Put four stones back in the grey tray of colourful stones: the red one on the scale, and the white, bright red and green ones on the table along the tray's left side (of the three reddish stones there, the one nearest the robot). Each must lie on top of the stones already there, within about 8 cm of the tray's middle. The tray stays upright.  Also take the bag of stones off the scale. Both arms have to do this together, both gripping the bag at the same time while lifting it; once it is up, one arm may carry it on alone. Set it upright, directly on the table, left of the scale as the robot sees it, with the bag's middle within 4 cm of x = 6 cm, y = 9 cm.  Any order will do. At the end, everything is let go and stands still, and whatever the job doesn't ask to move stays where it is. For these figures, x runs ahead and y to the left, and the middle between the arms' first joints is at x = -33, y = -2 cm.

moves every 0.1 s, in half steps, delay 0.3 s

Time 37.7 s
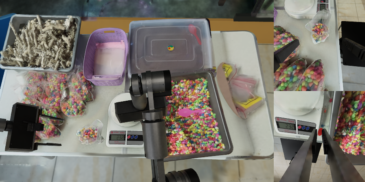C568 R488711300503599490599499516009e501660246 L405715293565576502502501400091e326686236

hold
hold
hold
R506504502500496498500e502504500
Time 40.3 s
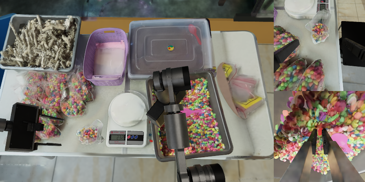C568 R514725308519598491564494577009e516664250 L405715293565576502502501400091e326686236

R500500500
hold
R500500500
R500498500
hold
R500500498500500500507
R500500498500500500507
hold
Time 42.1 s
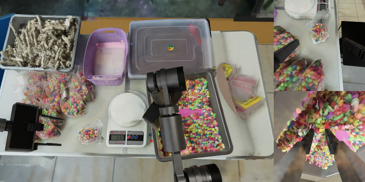C568 R507717304522597492555494583026e512664248 L405715293565576502502501400091e326686236

R437450463496466494500
R435450463496464496500
R435450463498464496500e450486482
R445458468498464496500e454486482
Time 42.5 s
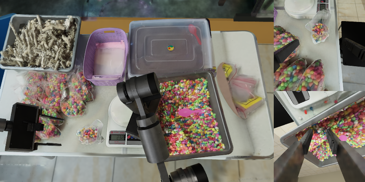C568 R494706295527596495530496595026e504662246 L405715293565576502502501400091e326686236

R454464474498464496500
R475480486500480498500
R496496498
hold
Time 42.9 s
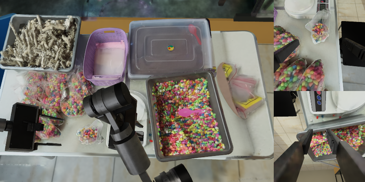C568 R482697289531595501502498600026e496660243 L405715293565576502502501400091e326686236

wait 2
R506518502e506510496
R522566500500494500500e520542478
R540618493498488498500e539576457
R548650476498484496500e549592434
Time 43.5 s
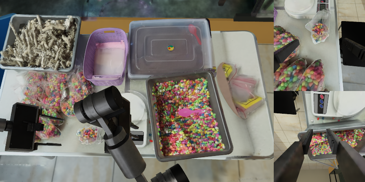C568 R481697288530595503500497600026e496663241 L405715293565576502502501400091e326686236

R547652460498482498500e552592420
R538630451496482498500e546574422
R523582460496488498500e530544445
R508532481e512516477
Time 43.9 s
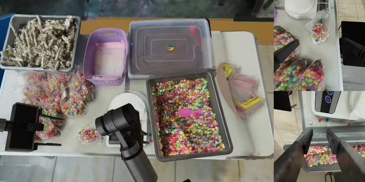C568 R489726284531595505488498599026e503676231 L405715293565576502502501400091e326686236

R502506496
hold
hold
hold
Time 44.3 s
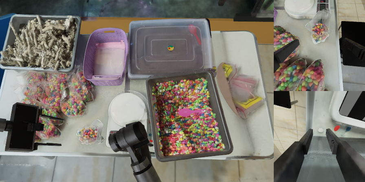C568 R492737278531595505483501599026e508684223 L405715293565576502502501400091e326686236

R502502502
R502504504
R504506504
R504506502
R502506502
R502506502
R502506502
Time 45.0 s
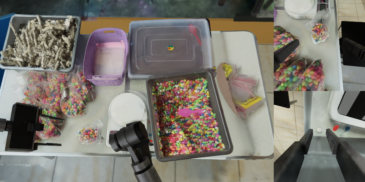C568 R493738279531595506483500599026e509684223 L405715293565576502502501400091e326686236

R502504500
R502504500
R502506500
R502506500
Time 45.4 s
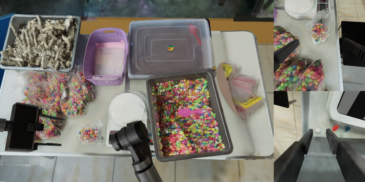C568 R493739280531595506483500598026e509684223 L405715293565576502502501400091e326686236

R502506500
R502506500
R502506500
R502506500
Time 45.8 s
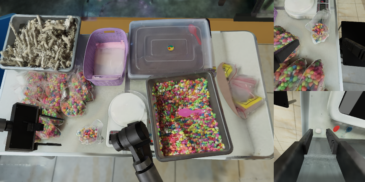C568 R494740280531595506482500598026e509685222 L405715293565576502502501400091e326686236

R500500500
R500500500
R502500500
R500498498
R500498498
R500500500
R500502500
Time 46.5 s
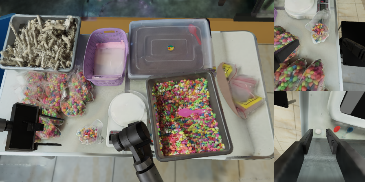C568 R494740280531595506483500598026e509685222 L405715293565576502502501400091e326686236

R502502500500500500481
R500500500500500500481
R500500500500500500491
hold
hold
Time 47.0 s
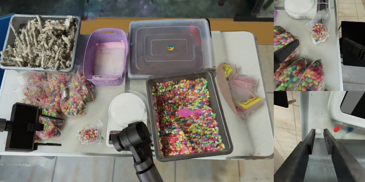C568 R494740280531595506483500598010e510685222 L405715293565576502502501400091e326686236

hold
R494478498
R488454499
R480424502
R476404502
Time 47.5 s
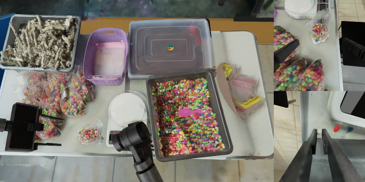C568 R494739279532595505483501599009e509684223 L405715293565576502502501400091e326686236

R481398512499510512500
R488398521498522524500
R500418528499514516500
R513438533500504504500
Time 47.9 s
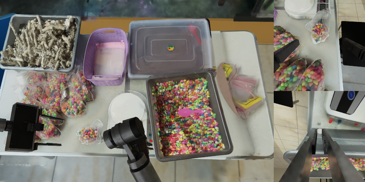C568 R490723280530595504484501599009e506680229 L405715293565576502502501400091e326686236

R510468519
R502492506
hold
hold
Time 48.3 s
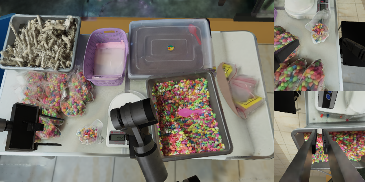C568 R491706286521598502493499600009e506672238 L405715293565576502502501400091e326686236

R536524521e526510504
R619574560e585530505
R691606577e624540500
R667582553e604530494
R574532520e546510496
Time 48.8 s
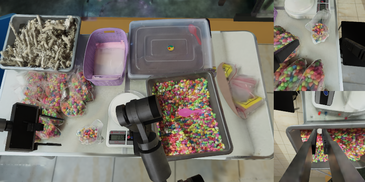C568 R502714292521598502492500600009e512673239 L405715293565576502502501400091e326686236

R514506501
R500500500
hold
hold
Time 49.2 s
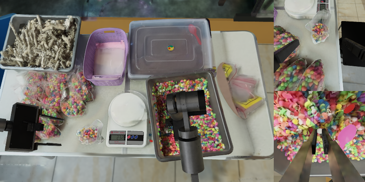C568 R524724299521598501493501600009e527678239 L405715293565576502502501400091e326686236

R500504500
R500506500
R500506502
R500504500
R500504500
R500506500
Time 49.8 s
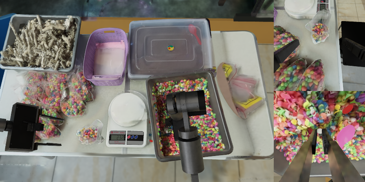C568 R524725299521598501493500600009e527678238 L405715293565576502502501400091e326686236

R500506500
R500506500
R500506500
R500506500
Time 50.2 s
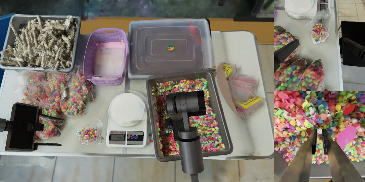C568 R524726299521598501493500600009e527678238 L405715293565576502502501400091e326686236

R500500500
R500500500
R500500500
R500498500
R500498498
hold
R500498500500500500511
R500500500500500500511
R500500500500500500506
